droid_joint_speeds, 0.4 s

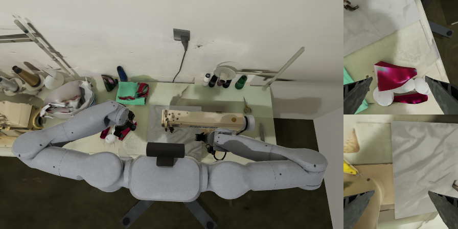R joints 7 -6 -53 -141 -60 -11 45, 218 -188 111, 24 21 -95, 0 98 21, 82. L joints 10 -10 10 -134 8 30 -75, 242 237 172, -1 1 -100, -91 42 1, 83. Camera -17 -23 1211, 31 2 -95, 4 -100 -1

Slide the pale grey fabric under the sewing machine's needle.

[0.00, -0.02, 0.00, 0.01, 0.01, 0.01, 0.00, 0.00, 0.00, 0.00, 0.01, 0.00, 0.00, 0.00, 0.00, 0.00]
